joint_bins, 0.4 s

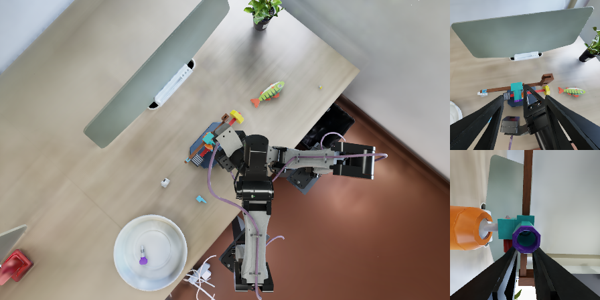R joints 35 80 25 56 21 -95, 358 -43 248, 97 24 3, -4 7 100, 21. L joints -50 91 104 -62 -29 -29, 319 -29 359, 75 -13 -65, -17 -99 0, 60. Camera 240 50 1176, 7 -7 -100, -75 -66 0

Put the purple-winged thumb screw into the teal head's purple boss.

128 128 128 128 128 128 58 128 128 128 128 128 128 171
